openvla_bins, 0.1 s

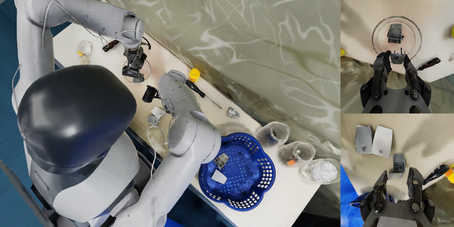R 10 -30 1133, -1 28 96, 37 -89 26, 54. L -156 -232 1151, -1 35 94, -98 -20 6, 32. Camera 1137, 0 -28 -96

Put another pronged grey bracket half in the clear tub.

128 128 129 128 127 129 117 128 128 128 128 128 128 0
